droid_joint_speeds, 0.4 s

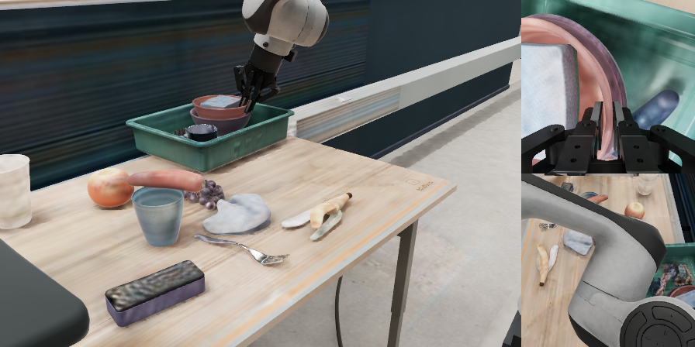R joints -34 56 15 -71 7 143 -3, 769 -296 97, 38 12 -92, -89 -24 -40, 8. Camera 23 597 409, 57 -72 -40, -79 -62 0

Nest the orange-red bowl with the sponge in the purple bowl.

[-0.01, 0.00, 0.01, 0.00, -0.01, 0.01, 0.00, 0.70]
